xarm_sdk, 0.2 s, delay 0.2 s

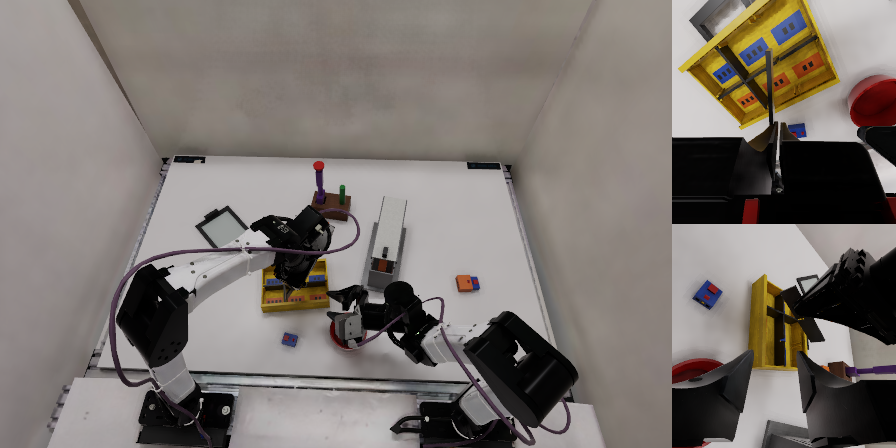R 218 -3 115, 15 96 -22, 71 5 70, 44. L 275 86 113, 27 -5 -96, -42 -90 -7, 4. Camera -127 -36 968, 56 3 -83, 4 -100 -1
right.set_servo_cartesian([218.0, -3.1, 114.7, 107.7, -42.3, 159.1])
right.set_gripper_position(431)
left.set_servo_cartesian([275.4, 86.3, 113.1, -176.0, -15.5, -26.1])
left.set_gripper_position(37)

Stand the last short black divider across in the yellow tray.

right.set_servo_cartesian([207.9, -13.8, 111.5, 128.8, -74.6, 134.0])
right.set_gripper_position(435)
left.set_servo_cartesian([300.1, 83.8, 87.1, -169.2, -19.7, -24.5])
left.set_gripper_position(0)
